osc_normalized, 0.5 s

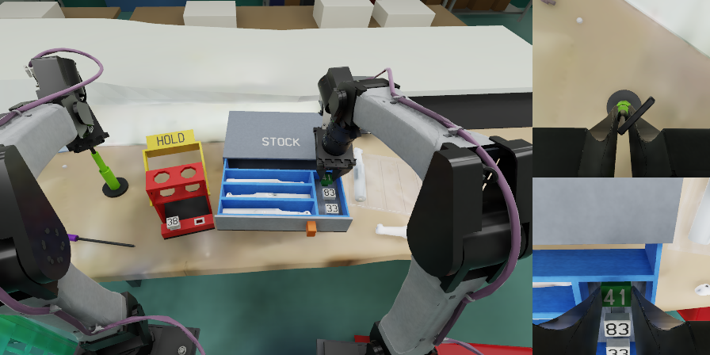R 365 -131 127, 32 2 -95, 6 -100 0, 26. L 374 432 170, 56 54 -63, 68 -73 -2, 9. Camera -69 -6 628, 64 3 -77, 7 -100 2

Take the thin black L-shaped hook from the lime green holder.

[-0.002, 0.001, -0.002, 0.000, 0.000, 0.000, 1.00, 0.016, 0.000, -0.038, -0.015, 0.024, -0.011, 1.00]
